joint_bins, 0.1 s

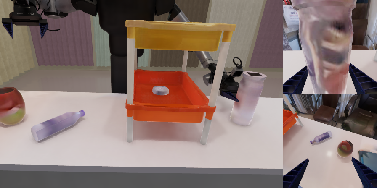R joints 40 -67 -57 -124 -105 58 -114, 334 -408 331, 71 32 -62, 40 -92 -1, 103. L joints -8 47 -17 -44 33 -44 66, 457 542 109, 100 7 -1, 7 -100 0, 85. Camera 1118 51 412, -92 4 -40, 3 100 4

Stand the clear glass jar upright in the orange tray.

128 128 128 128 128 128 128 255 136 132 134 112 132 136 132 109
